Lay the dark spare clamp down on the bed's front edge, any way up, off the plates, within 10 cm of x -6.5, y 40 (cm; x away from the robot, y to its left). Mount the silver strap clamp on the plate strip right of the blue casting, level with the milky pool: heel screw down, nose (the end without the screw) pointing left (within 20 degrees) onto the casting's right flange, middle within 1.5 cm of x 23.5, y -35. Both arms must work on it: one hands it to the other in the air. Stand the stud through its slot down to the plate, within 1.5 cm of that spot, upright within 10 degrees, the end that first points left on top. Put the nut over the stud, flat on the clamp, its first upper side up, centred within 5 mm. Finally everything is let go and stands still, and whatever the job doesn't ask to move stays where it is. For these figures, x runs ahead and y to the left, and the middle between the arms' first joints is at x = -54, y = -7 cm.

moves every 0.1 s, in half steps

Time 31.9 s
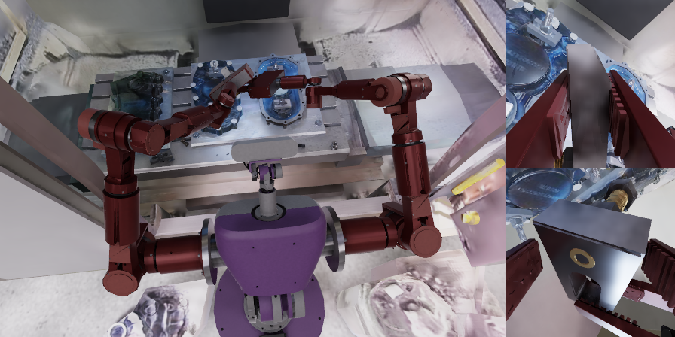C562 R472715457410535526462465415057e587635379 L469708463500553585581451531019e435615331

R500500502500498500460
R502500500500500500460
R500500498500500500460
R500500500500500500460
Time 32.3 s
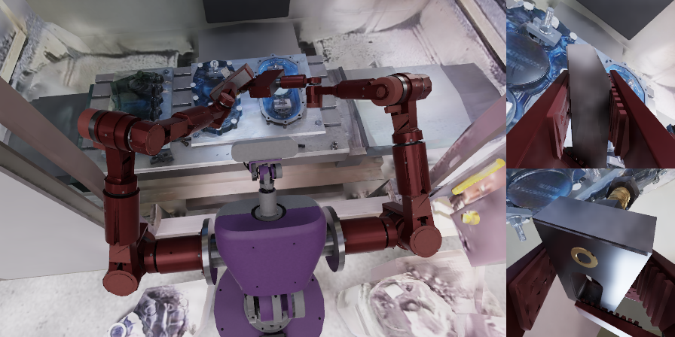C562 R472715457410534526462465414045e587635380 L469708463500553584581451531019e435615331

R500500500500500500460
R500496500
R500492500
R500496500
hold
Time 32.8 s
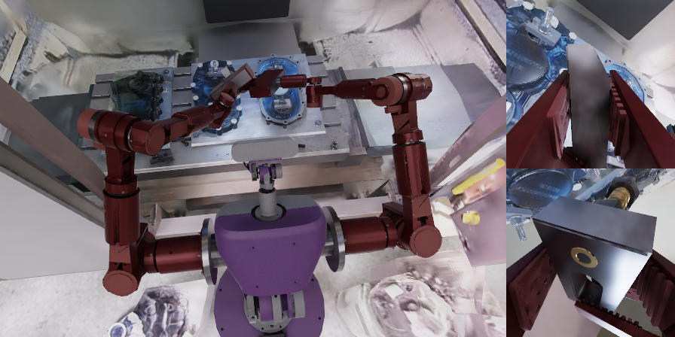C562 R473715457410535526462465414045e587635379 L469708463500553585581450531019e435615331

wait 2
L500500500500500500523
L500500500500500500523
L500500500500500500512
hold
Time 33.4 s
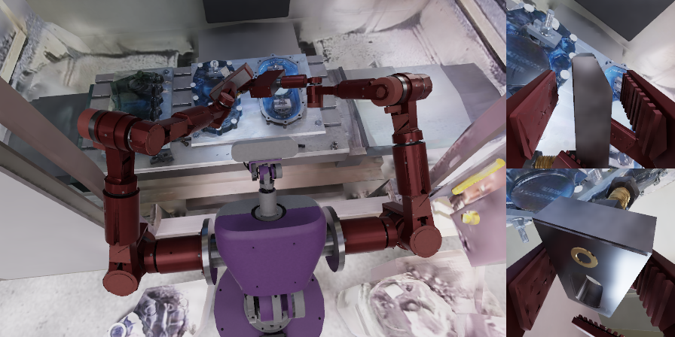C562 R473715457410535526461465415045e587635379 L469708463500553585581450531042e435615330

hold
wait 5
L499478474e495484473
L498434413500498498500e482450411
L502408363e472434362
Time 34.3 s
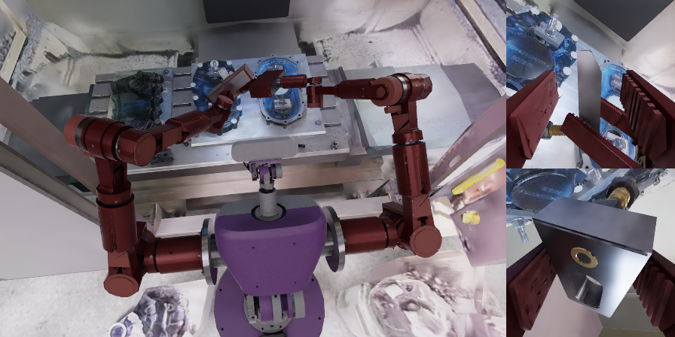C562 R473715457410535526461465415045e587635379 L469699451499553585581450532041e433610321

L502426379502500500500e476450378
L500466446e489480442
L499492490
hold
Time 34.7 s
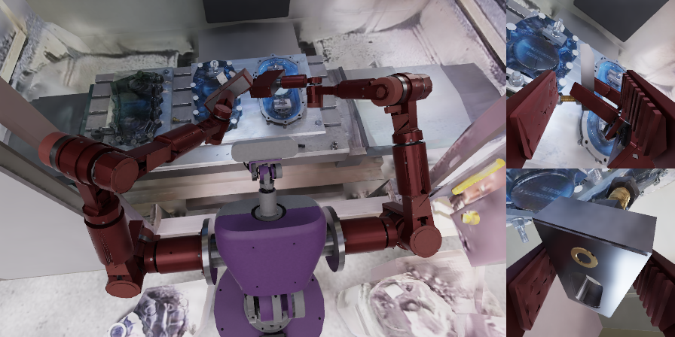C562 R473715457410535526461465415045e587635379 L469692440500552585581450531041e430604308

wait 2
R509504509502500498490e500500500
R532516532509500493490e500504504
R562530558518500486490e499508508
R593542581527498479490e497512512
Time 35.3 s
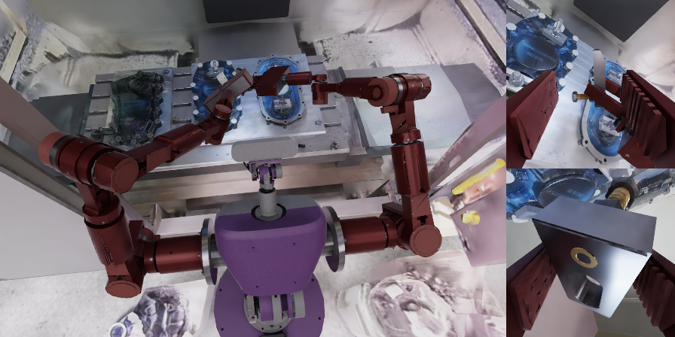C562 R482719466412539529460476411045e587636381 L469692440500552585581450531041e430604308

R618552592532494471490e494516515
R634556594534492464490e492520517
R645554589535488456490e490520517
R650550580534482452490e488522519
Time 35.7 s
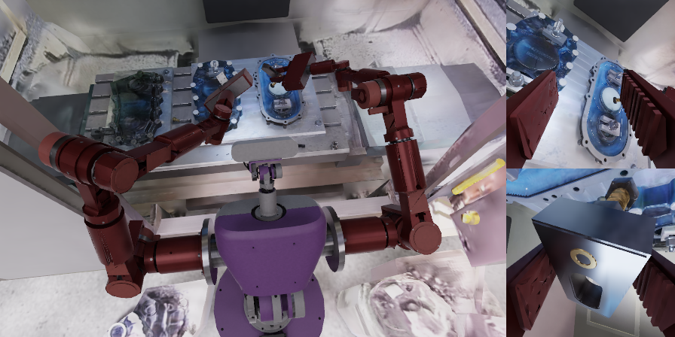C562 R512730486423554534466511407045e586640384 L469692440500552585581450531041e430604308

R647544568532478449490e486526520
R639538555526476449490e484524518
R624530543522474450490e484524516
R607524531518474452490e484522514
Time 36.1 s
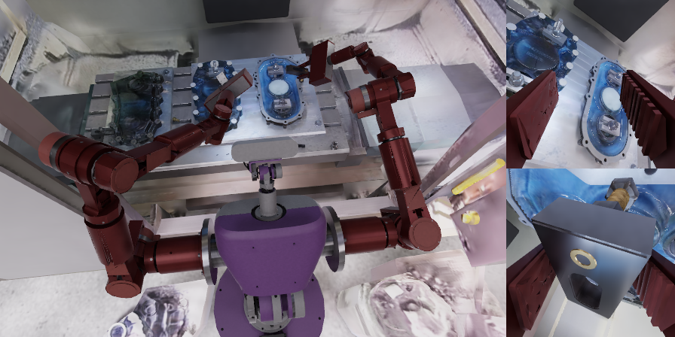C562 R540737496440573533493537407045e583645387 L469692440500552585581450531041e430604308

R588518520513478459490e487516511
R565510514508484469490e489512507
R536506506504492482490e493508505
R512502503501498494490e498504502
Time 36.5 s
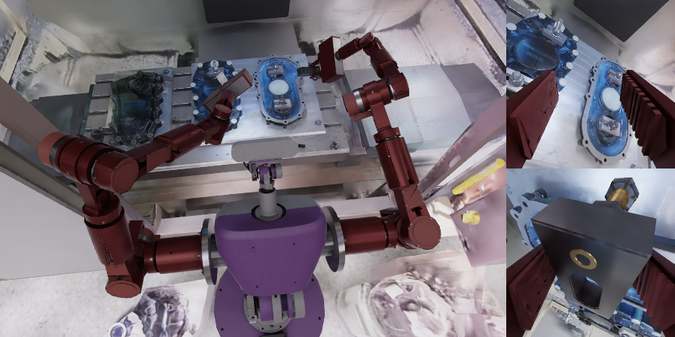C562 R551739498452582532510541409045e581647389 L469692440500552585581450531041e430604308

hold
hold
hold
hold
R502510500
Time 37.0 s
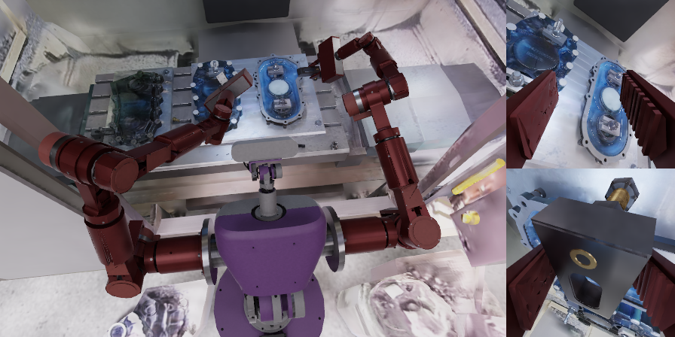C562 R551739498452582531510541409045e581648389 L469692440500552585581450531041e430604308

R502522500
R502526500
R500526500
R500526500
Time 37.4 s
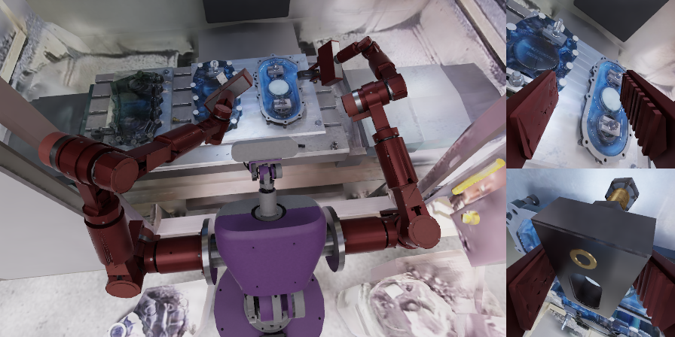C562 R552744498452582531510541409045e581649390 L469692440500552585581450531041e430604308

R500526500500500498490
R500526500
R500526500e513510508
R500526500e517510508
